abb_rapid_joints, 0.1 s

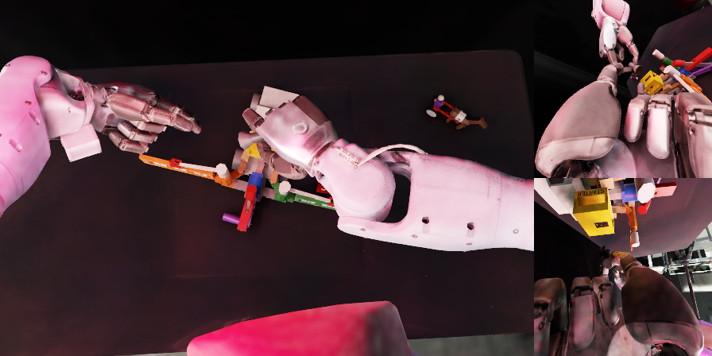R joints 98 -42 -18 113 -96 -6 -36, 459 12 226, 32 32 -89, -90 -18 -39, 15, tips -48 -77 197, -45 -99 196, -28 -75 101, -8 -76 93, 11 -84 84. L joints 111 -32 -51 59 29 54 -23, 474 120 251, -55 -84 -3, 23 -11 -97, 46, tips -52 67 197, -50 124 197, -28 79 97, -7 80 91, 12 87 82. Camera 240 24 946, 20 -2 -98, -11 -99 0
T_ROB_R: MoveAbsJ [98.3,-42.1,-18.1,112.7,-95.5,-5.7,-36.5], vmax, fine, tool0;
T_ROB_R: g_MoveTo 15.0;
T_ROB_R: Set_thumb [-48.5,-76.5,196.5];
T_ROB_R: Set_index [-44.9,-98.8,196.0];
T_ROB_R: Set_middle [-28.2,-74.6,101.0];
T_ROB_R: Set_ring [-8.3,-75.7,92.6];
T_ROB_R: Set_little [11.3,-83.9,83.7];
T_ROB_L: MoveAbsJ [110.9,-31.9,-51.2,59.2,28.8,53.8,-23.3], vmax, fine, tool0;
T_ROB_L: g_MoveTo 46.5;
T_ROB_L: Set_thumb [-52.4,67.3,197.4];
T_ROB_L: Set_index [-50.4,124.3,196.7];
T_ROB_L: Set_middle [-27.6,78.8,96.6];
T_ROB_L: Set_ring [-6.9,80.2,90.7];
T_ROB_L: Set_little [12.4,86.7,82.2];

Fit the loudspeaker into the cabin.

T_ROB_R: MoveAbsJ [94.8,-43.8,-16.6,112.6,-92.5,-11.3,-37.6], vmax, fine, tool0;
T_ROB_R: g_MoveTo 0.0;
T_ROB_R: Set_thumb [-48.6,-76.3,196.6];
T_ROB_L: g_MoveTo 49.3;
T_ROB_L: Set_thumb [-52.4,67.4,197.4];
T_ROB_L: Set_index [-50.4,124.1,196.7];
T_ROB_L: Set_middle [-27.8,78.9,96.4];
T_ROB_L: Set_ring [-6.9,80.1,90.8];
